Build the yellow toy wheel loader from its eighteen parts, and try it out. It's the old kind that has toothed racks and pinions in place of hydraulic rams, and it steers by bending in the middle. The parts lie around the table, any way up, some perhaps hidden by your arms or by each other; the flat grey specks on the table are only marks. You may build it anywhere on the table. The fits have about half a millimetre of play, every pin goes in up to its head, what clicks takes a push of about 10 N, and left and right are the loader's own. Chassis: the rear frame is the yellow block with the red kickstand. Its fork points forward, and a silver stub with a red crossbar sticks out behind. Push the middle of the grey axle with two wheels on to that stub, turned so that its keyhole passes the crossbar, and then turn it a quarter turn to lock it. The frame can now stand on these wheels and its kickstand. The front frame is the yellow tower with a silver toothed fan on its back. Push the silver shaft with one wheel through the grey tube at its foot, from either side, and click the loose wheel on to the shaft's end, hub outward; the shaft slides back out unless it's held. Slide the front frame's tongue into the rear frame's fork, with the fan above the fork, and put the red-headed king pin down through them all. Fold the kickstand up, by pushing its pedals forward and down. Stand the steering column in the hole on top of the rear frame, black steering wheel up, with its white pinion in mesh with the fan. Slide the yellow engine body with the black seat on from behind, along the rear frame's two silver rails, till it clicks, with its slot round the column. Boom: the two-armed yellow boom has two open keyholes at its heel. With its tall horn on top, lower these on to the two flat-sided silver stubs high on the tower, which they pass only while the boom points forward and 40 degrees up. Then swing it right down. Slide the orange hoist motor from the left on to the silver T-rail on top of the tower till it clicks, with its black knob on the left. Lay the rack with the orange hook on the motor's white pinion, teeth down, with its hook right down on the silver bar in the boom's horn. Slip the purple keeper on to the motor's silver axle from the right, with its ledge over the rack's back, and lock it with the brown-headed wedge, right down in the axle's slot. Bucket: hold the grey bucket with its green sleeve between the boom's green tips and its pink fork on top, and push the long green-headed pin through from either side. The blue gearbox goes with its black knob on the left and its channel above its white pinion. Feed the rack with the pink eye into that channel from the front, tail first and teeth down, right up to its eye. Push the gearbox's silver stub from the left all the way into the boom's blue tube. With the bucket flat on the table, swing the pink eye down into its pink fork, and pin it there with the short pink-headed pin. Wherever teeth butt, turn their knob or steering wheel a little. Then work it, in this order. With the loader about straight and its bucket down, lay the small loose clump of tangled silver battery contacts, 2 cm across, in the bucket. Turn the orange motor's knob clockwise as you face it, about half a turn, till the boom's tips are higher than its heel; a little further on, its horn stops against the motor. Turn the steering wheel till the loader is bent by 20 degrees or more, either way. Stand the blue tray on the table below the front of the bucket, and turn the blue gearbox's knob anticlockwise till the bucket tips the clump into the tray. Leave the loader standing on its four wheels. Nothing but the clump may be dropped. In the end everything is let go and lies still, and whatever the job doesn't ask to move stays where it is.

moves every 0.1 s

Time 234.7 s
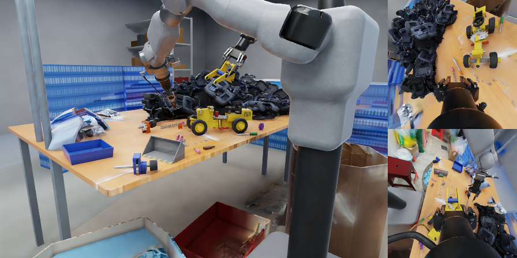C514 R531507538442581486431461561055e662463567 L476547563521580555531548418033e491449443

R483513512494510513490
R480514510492510512490
R478515508490510512490
R476517506488509511490
R477519506487509510490
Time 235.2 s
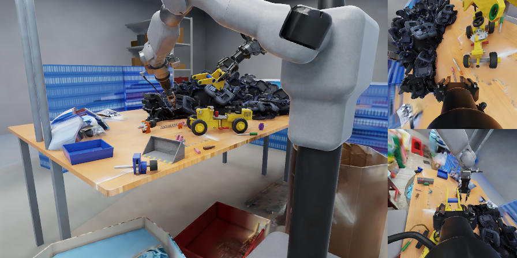C514 R519513543423563486453459578055e666473567 L476547563521581555531548418033e491449443

R476519506487509509490e496510502
R475520506486509509490e493509503 Le497504496
R476522504485509508490 Le496505496
R478523504484508507490 L501499501
R481521503484507506490
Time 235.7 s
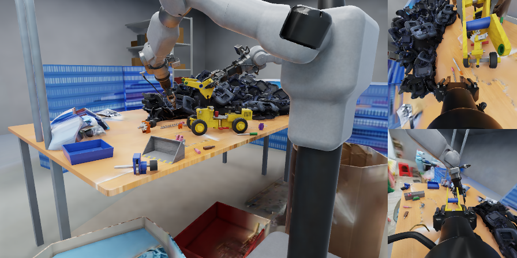C514 R507522545412545485472476593055e663479568 L476547563521581555531548418034e490450442

R484519503485506505490
R490513501491504503490
R493512502490504503490
R493510500486505505490
R496510502490504503490
